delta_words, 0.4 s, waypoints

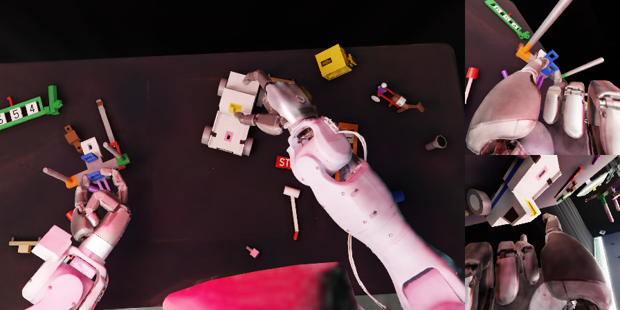R 30 830 293, -66 70 26, -27 10 -96, 62, tips -59 -53 201, -56 -127 203, -28 -75 101, -8 -76 93, 11 -84 84. L -265 771 122, -39 8 92, 92 -2 39, 21, tips -46 80 194, -45 110 193, -28 79 96, -7 80 91, 12 87 82. Camera 946, 0 98 20, 100 0 0

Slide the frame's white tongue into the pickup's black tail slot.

R right 0 tipaway 0 open 2t500500500i500500500 L right 146 down 60 near 18 tipaway 3 cw 26 tipleft 1 close 21m500500500
